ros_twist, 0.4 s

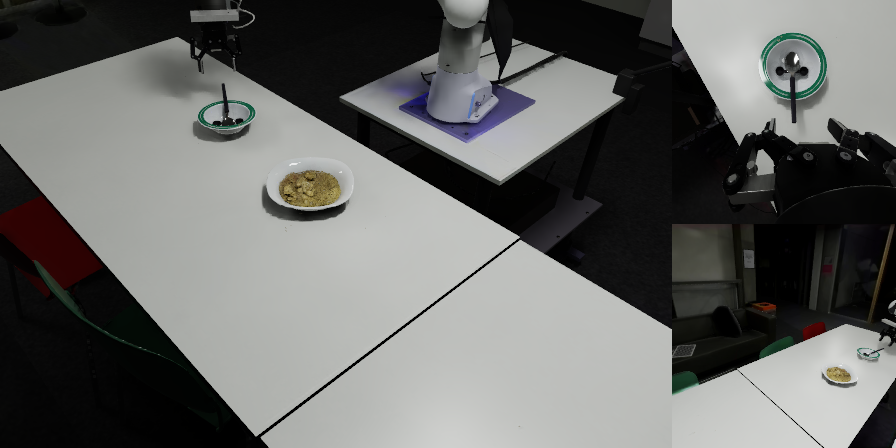R 431 -527 112, 21 32 -92, 86 -51 2, 88. Camera 1289 896 909, -52 -56 -65, -73 68 0

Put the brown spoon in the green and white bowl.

twist: {linear: {x: -0.007, y: -0.011, z: 0.043}, angular: {x: 0.00, y: 0.00, z: 0.00}}
gripper: {position: 0.088}
